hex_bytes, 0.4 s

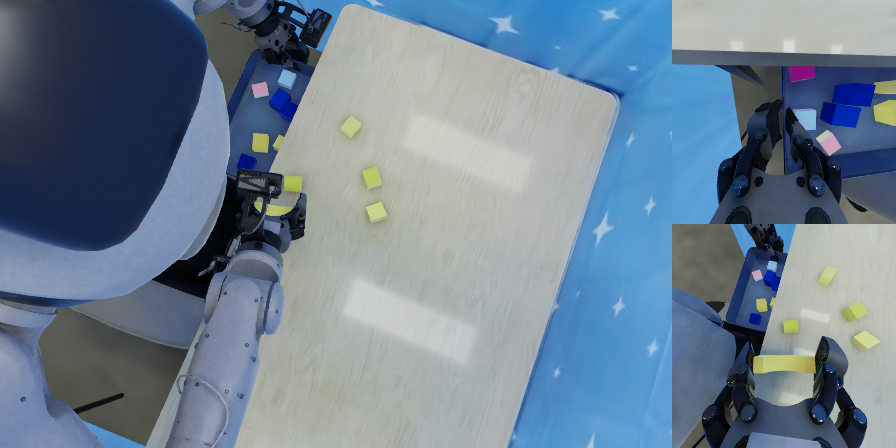R -99 1008 207, 12 64 76, 99 0 -15, 84. L -83 1166 521, 44 84 -31, -39 -14 -91, 2. Camera 1103, 0 99 16, 100 0 0

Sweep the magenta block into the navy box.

6057FC9DE800800800A1B800800800800800800FFF
